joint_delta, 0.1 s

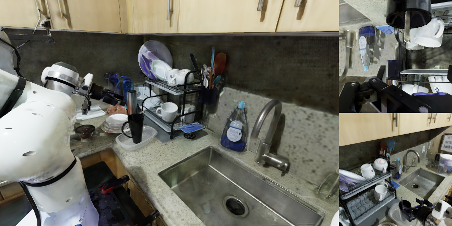R joints -25 -47 91 -145 -31 142 115, 362 331 409, 83 -37 -42, 41 91 0, 85. Camera -11 -401 705, 63 66 -41, 74 -68 3

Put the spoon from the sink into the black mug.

R503510495502499492497499
